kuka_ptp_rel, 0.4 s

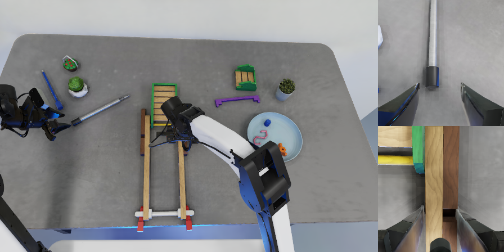R joints 37 126 97 -47 9 33, 404 -43 16, 26 1 -97, 4 -100 0, 32. L joints 20 115 82 -42 41 69, 433 343 63, 38 -54 -75, -80 -60 2, 45. Camera 3 -1 842, 48 -7 -88, -1 -100 8

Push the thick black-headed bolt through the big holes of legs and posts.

R: GRIP(31.7)
L: PTP_REL {A1 1.11, A2 1.39, A3 0.10, A4 1.76, A5 0.65, A6 0.81}
L: GRIP(46.0)
